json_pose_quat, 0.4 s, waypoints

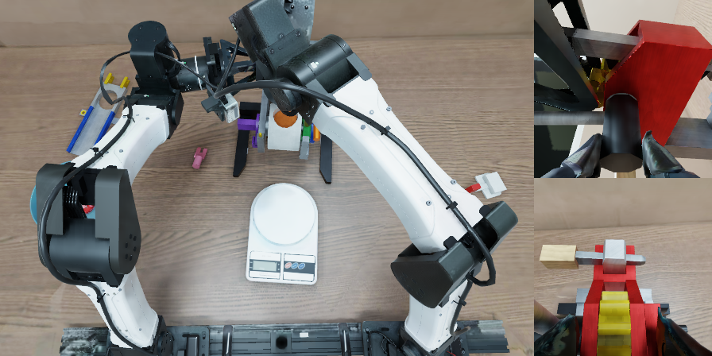R 464 -21 309, 75 -10 -65, -10 -99 3, 41. L 474 37 280, 16 -99 -3, -11 1 -99, 22. Camera 65 26 792, 35 0 -94, -3 -100 -1
{"right": {"position": [0.464, -0.021, 0.309], "rotation": [0.036, 0.908, -0.038, 0.415], "gripper": 0.041}, "left": {"position": [0.474, 0.037, 0.280], "rotation": [0.019, -0.094, 0.710, -0.697], "gripper": 0.022}}

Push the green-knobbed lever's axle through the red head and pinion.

{"right": {"position": [0.465, -0.019, 0.309], "rotation": [0.029, 0.908, -0.039, 0.417], "gripper": 0.042}, "left": {"position": [0.478, 0.038, 0.278], "rotation": [-0.036, -0.137, 0.720, -0.679], "gripper": 0.011}}
